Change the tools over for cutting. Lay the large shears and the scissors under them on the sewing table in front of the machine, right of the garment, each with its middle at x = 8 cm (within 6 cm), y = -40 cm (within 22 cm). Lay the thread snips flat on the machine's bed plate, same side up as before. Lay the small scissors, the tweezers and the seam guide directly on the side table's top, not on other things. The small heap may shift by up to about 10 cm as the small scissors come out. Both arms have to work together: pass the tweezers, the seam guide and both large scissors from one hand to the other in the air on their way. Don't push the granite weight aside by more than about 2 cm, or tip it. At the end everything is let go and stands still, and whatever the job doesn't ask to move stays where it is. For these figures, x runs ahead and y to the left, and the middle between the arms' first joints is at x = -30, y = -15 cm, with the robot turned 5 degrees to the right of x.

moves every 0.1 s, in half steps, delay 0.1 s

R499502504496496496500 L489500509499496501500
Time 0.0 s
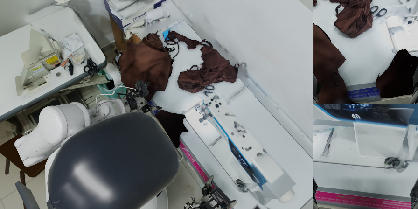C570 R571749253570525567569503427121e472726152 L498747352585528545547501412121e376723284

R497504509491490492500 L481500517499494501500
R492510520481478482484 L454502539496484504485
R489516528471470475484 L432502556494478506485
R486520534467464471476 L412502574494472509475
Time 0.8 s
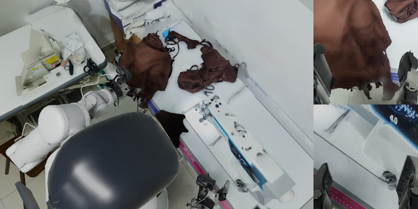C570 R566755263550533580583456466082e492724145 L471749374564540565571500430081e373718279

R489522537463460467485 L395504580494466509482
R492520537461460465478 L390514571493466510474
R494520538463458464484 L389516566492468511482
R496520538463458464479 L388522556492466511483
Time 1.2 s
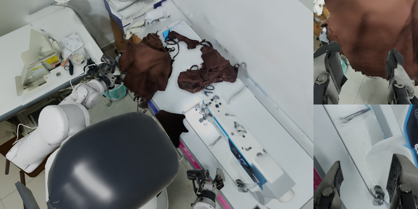C570 R562760271535545582573432506054e509722146 L449752389544549575586502449049e374718279

R501520537463460464486 L389522551493466510491
R503518537465462464492 L388530542493468510495
R505518535467462465500 L385534536493468510500
R506516537467462468500 L380542526492466509500
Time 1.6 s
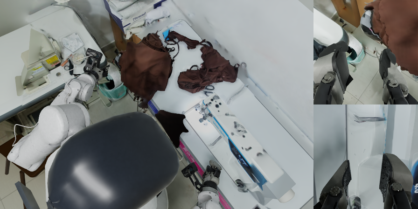C570 R561766278524560576547424546037e524723153 L426757399521556580595507470037e374719279

R509516537467464468500 L379544522492466509500
R509516539468464467500 L379550516490466510500
R506518539467462468500 L379550513492466511500
R509518539465460467500e578476569 L379552511492468511500
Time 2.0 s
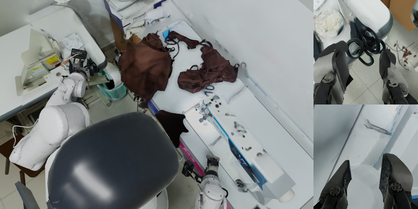C570 R561772284521574564512433573037e536723164 L401767403497562579599513494037e375721280

R512518539465460467500e581464575 L379552511493468510500
R516520538464460465500 L391544509493470510500
R513520541465460464500 L408538509493474507500
R520518536464460462500 L438526510496484504500
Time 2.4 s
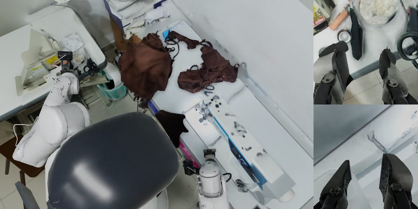C570 R562778290521583551480452586037e550717177 L380776405477565573597520513037e376722282

R522516535463460461500 L459516505497490503500
R522514532465462464500 L482506502
R520512531468464467500 L494500503
R516510521478476476500
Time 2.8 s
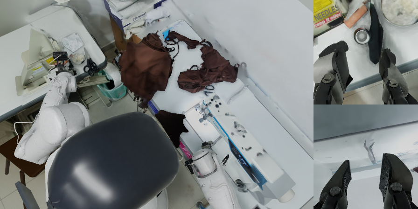C570 R564784297531589534445488582037e564696203 L370780406470566569595522520037e376723285

R510504515487484485500
R506504506493494493500e499474533
R501498504e500480517
R504496504
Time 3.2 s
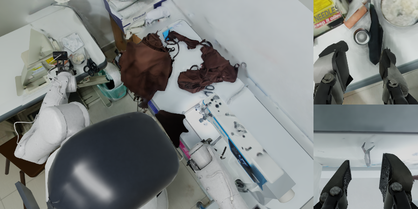C570 R566786299536589530437499578037e565690213 L370780406470566569595522520037e376723285

R501498501
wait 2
R507506507 L501512504
R513512512 L502526510
R522518518 L506540514
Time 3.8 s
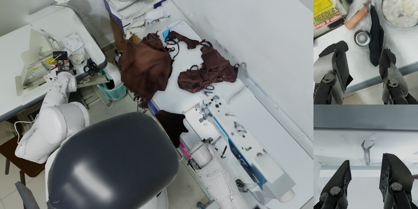C570 R567785299536588530437500577037e565689215 L370781406470565569595522521037e376724286

R526526522e491486538 L507548518500504500500
R526528519e491486541 L507544513
R529520516 L504534504
R514520508 L504522501
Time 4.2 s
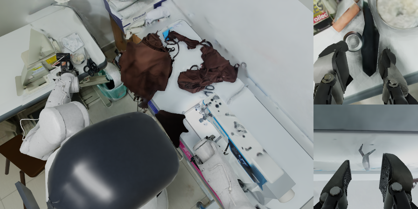C570 R572790304536588530437500577037e563687221 L370790409470565570595522520037e379727289

R501522501 L506516500
R496518499 L506512500
R499512499e496490516 L504512499
R500510500e496486518 L504510499
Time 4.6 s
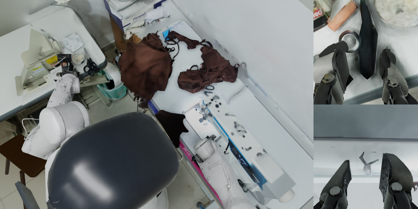C570 R573793305537588530437500577037e562689223 L371792410470565570595522520037e380728290

R500500500 L500500500500500500500
R500500500500500500500 L500500500
hold
hold
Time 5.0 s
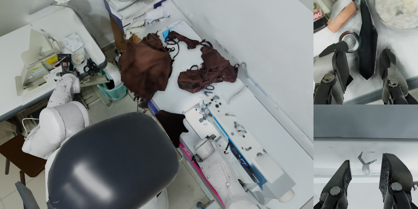C570 R573793305537588530437500577036e562686225 L371792410470564570595522520037e380728290

hold
hold
R501502499500500500464 L501502499500500500471
R501502496499500499464 L503504497499500499471
R501502496497500500478 L506504497499502499483
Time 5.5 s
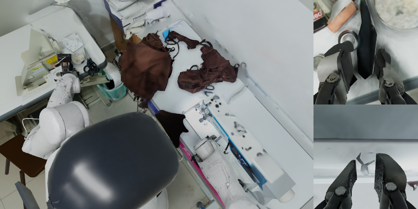C570 R572793305536588531437499578018e562687225 L371792410470564570595523520023e380728290

R500504494497500500487e496486513 L507506496497502497488
R499504496497498500487e497486511 L506506494499502499488
R499504496499498499487 L504504496497500500488
R499504496 L504504496
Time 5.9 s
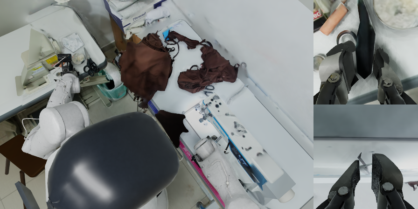C570 R573793305537588530437500577014e561685226 L371792410470565570595522520021e380728290

R499504496 L503504497
R499504496 L504504499
R499504496 L504504499
R499504496 L503504497
R499504496 L503504497
R499502496 L503504497
R499502496 L503504497
R494492494 L503490497
R490480490 L503476497
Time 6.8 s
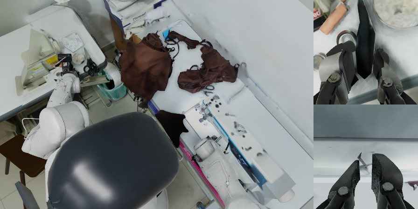C570 R572793305537588530437500577014e562685226 L371792410470566569596522519021e379727290

R483468486 L501450499
R479460485e507460490 L499430501
R457462472e508462486 L511428503504504501490
R444466457 L524434504504508501490
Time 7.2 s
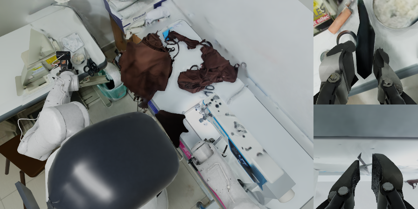C570 R567789300536588529437500578014e563681222 L373783409471567569596522518021e377725289

R435470446506498506490 L561444503503518500490
R438466449512500514490 L592446503501526501490
R454462456519504521490e513460435 L617450502501532501490
R467460465526504525490e510454426 L626450502503536500490
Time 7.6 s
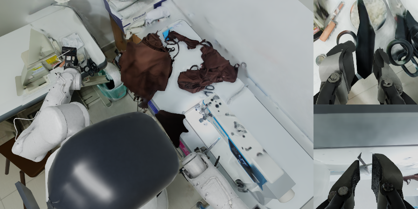C570 R554783289530589534438491578014e566678211 L387773408481566573597522505021e374722288

R487460465527504526490 L630452495503536500490
R489462465529506531490 L631454491501536501490
R494460466535508536490 L634462479501538501490
R494458466538508542490 L634464471503538500490
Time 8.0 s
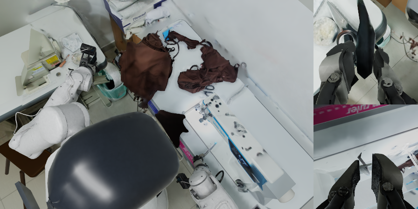C570 R548776283510585552446461574014e566673191 L414764406501566575595522480021e372720291

R501458462539510543490 L621474461500536500490
R501454465540510545490 L610478461501532501490
R502456463540510545490 L605484457503530500490
R505458463540512545490e447536410 L608486451501532499490
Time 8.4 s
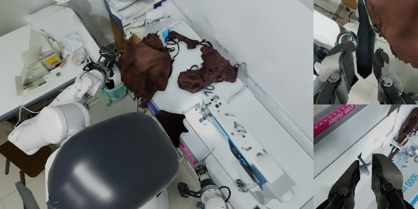C570 R545767277488568572465429561014e560675168 L435761399517566573589523459021e371719295

R504462462540512545490e454536433 L609488444501534499490
R502462463540510545490 L611490440501534499490
R502466466535508542490 L613494434501534499490
R501472467532508539490 L615494430501534499490
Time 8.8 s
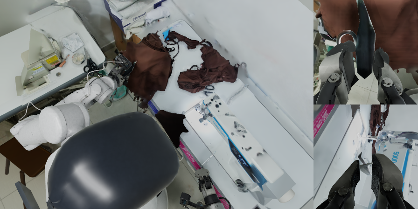C570 R543757270475535590498407536014e551681154 L458759388534566567577522440021e371720300

R501484476522506526490 L612496427500534500490
R501496484512504517490 L610498429501534499490
R500494497507502507490 L606500430501534499490
L602504429501534499490
